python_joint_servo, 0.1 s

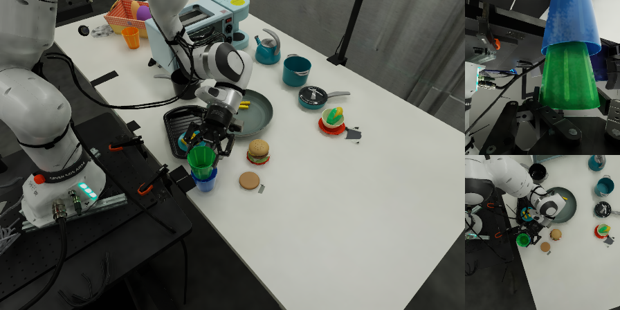R joints 15 32 -24 -125 -25 97 156, 288 -200 137, -81 -45 -38, 48 -87 -1, 78. Camera 44 -638 791, 39 48 -78, 78 -63 0
arm.servo_j([0.264, 0.565, -0.423, -2.178, -0.440, 1.696, 2.726])
arm.gripper.move(0.078)

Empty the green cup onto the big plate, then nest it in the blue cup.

arm.servo_j([0.282, 0.632, -0.440, -2.158, -0.419, 1.753, 2.724])
arm.gripper.move(0.038)
